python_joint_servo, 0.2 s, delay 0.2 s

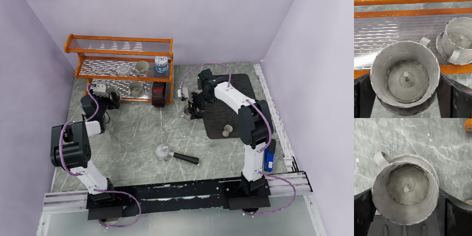R joints 19 119 91 -48 -40 -66, 381 -85 78, -2 67 -74, 100 0 -2, 75. L joints 7 107 46 45 18 7, 489 320 96, 95 -19 -25, -20 -98 -1, 74. Camera -100 17 957, 45 -3 -89, -7 -100 0
right.servo_j([0.331, 2.074, 1.590, -0.841, -0.691, -1.151])
right.gripper.move(0.075)
left.servo_j([0.123, 1.868, 0.803, 0.788, 0.317, 0.115])
left.gripper.move(0.074)

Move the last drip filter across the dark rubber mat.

right.servo_j([0.330, 2.113, 1.509, -0.708, -0.685, -1.146])
right.gripper.move(0.058)
left.servo_j([0.075, 2.096, 1.018, 0.794, 0.272, 0.100])
left.gripper.move(0.058)
